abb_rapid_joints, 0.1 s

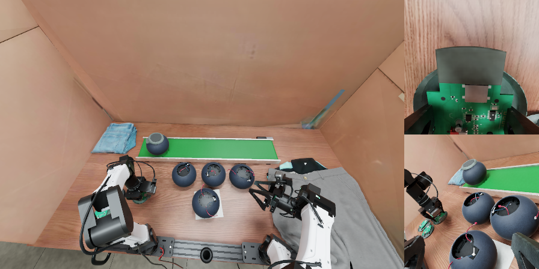R joints -33 58 44 -82 -81 -63, 193 -175 260, 53 83 -16, 66 -52 -53, 75. L joints 27 89 52 -57 0 112, 206 348 59, -6 -3 -100, -100 -7 6, 56. Camera -46 13 850, 64 5 -76, 6 -100 -1
T_ROB_R: MoveAbsJ [-32.7,58.5,43.8,-81.7,-81.1,-63.3], vmax, fine, tool0;
T_ROB_R: g_MoveTo 74.8;
T_ROB_L: MoveAbsJ [26.8,88.8,51.8,-57.1,0.1,112.0], vmax, fine, tool0;
T_ROB_L: g_MoveTo 55.7;

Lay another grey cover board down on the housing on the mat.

T_ROB_R: g_MoveTo 74.2;
T_ROB_L: MoveAbsJ [26.6,85.3,55.3,-61.1,-0.2,111.7], vmax, fine, tool0;
T_ROB_L: g_MoveTo 44.8;
